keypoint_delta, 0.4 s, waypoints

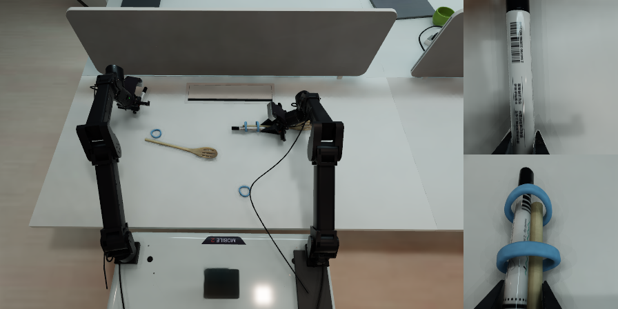R 130 951 645, -86 52 -1, 0 2 100, 25. L -400 936 733, 8 94 33, 98 -1 -19, 15. Camera 966, 0 88 48, 100 0 0

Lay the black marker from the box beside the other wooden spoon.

R501503500498496484498496514 L539468455464499513491498497
